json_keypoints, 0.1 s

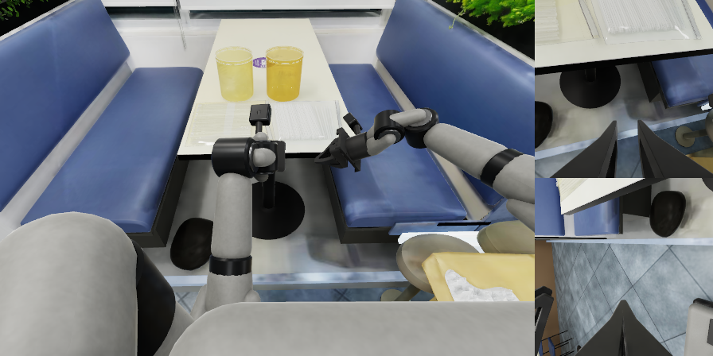R 569 -73 96, 28 74 -61, 1 -64 -77, 0. L 549 50 126, 73 -25 -64, -19 -97 17, 17. Base. Camera 63 58 559, 69 0 -73, 0 -100 0
{"right": {"points": [535.3, -161.9, 169.2, 568.4, -66.8, 103.2, 568.6, -79.6, 87.8]}, "left": {"points": [461.8, 80.6, 202.0, 545.9, 32.4, 128.9, 552.7, 67.9, 122.6]}, "base": [0.0, 0.0, 0.000]}

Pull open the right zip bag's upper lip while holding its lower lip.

{"right": {"points": [535.4, -161.9, 169.2, 568.5, -66.7, 103.2, 568.6, -79.5, 87.9]}, "left": {"points": [462.0, 80.6, 202.3, 545.9, 31.7, 129.3, 553.0, 68.5, 122.8]}, "base": [8.3, -5.6, 0.000]}
